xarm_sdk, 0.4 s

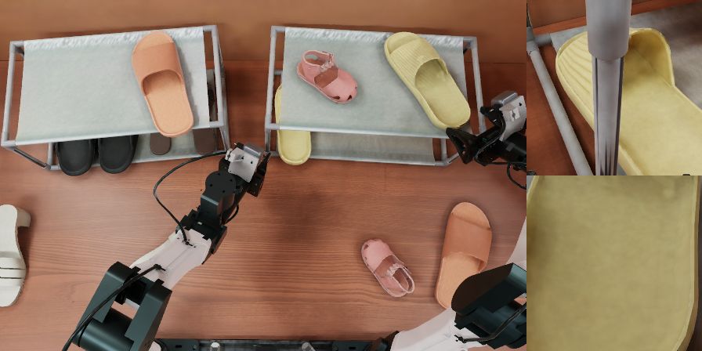R 486 -423 226, 73 44 -52, 52 -85 0, 92. L 448 22 139, 84 -45 -31, -47 -88 0, 46. Camera 152 6 969, 28 0 -96, 1 -100 0
right.set_servo_cartesian([486.1, -422.9, 226.1, 179.9, -58.4, 31.5])
right.set_gripper_position(839)
left.set_servo_cartesian([447.6, 21.9, 139.5, 179.6, -72.0, -27.9])
left.set_gripper_position(422)

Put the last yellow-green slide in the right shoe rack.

right.set_servo_cartesian([485.2, -418.5, 216.8, 181.1, -57.9, 28.9])
right.set_gripper_position(850)
left.set_gripper_position(409)
